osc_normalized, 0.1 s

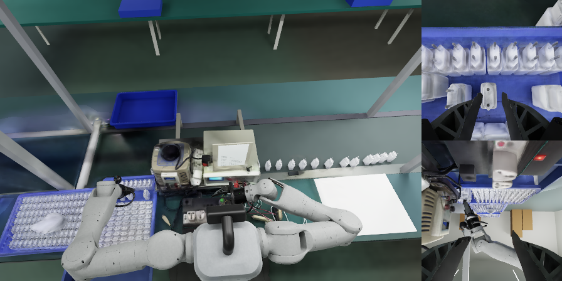R 226 28 265, 0 93 -38, -100 0 0, 55. L 376 514 106, 39 0 -92, 0 -100 0, 28. Camera -143 47 1303, 57 -2 -82, -6 -100 -2

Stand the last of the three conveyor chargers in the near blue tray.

[0.000, 0.000, 0.000, 0.000, 0.000, 0.000, -0.34, 0.114, -0.087, 0.027, -0.072, -0.018, 0.033, -0.19]
